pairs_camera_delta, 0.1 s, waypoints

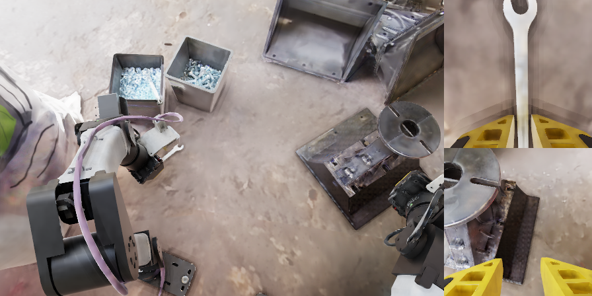R 343 75 572, 46 -19 87, 72 65 -24, 29. L -166 42 806, 21 25 95, 69 65 -32, 13. Camera 785, 3 -37 -93

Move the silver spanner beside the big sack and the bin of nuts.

R: position x=+0 y=+0 z=+0 rotation rx=+0.1 ry=+0.3 rz=+0.0 grip=+1 | L: position x=+3 y=+0 z=+2 rotation rx=+1.3 ry=+1.1 rz=-0.8 grip=+18
